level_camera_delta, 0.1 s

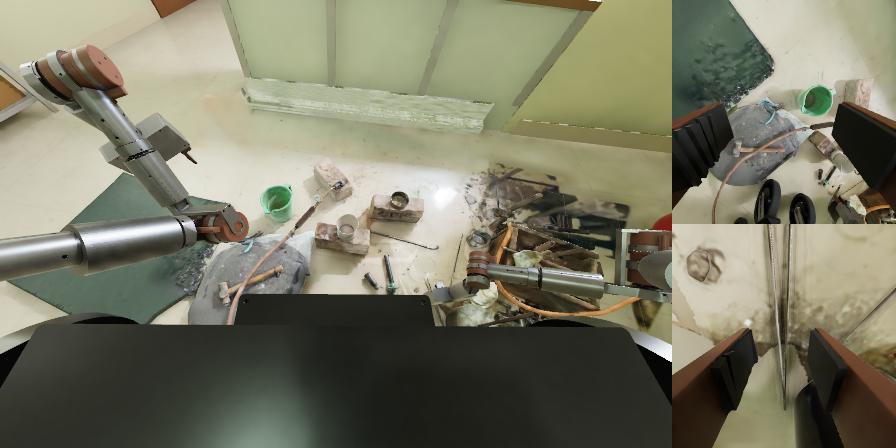R 402 897 150, 0 100 1, 99 0 14, 38. L -440 465 437, 1 95 30, 78 -19 60, 72. Base. Camera 930, 0 88 48, 100 -1 0

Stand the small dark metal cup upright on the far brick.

R500508500500500500499 L500500500500500500500 B500500500
